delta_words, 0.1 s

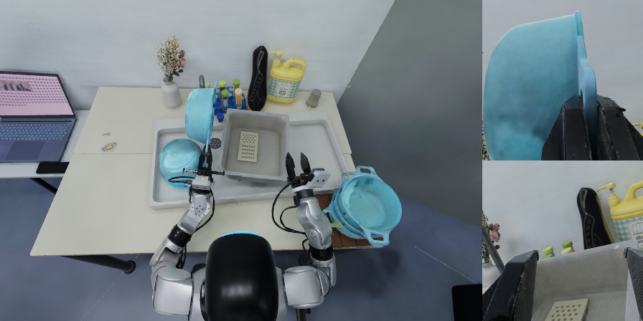R 197 598 377, -16 -20 97, 91 35 23, 44. L -68 579 383, 10 -64 76, 99 9 -6, 5. Camera 868, 5 86 51, 100 -5 0

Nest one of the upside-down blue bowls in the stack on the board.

R left 28 up 8 away 9 tipnear 1 ccw 4 tipleft 6 open 1 L right 3 up 1 near 1 cw 1 tipright 1 close 5
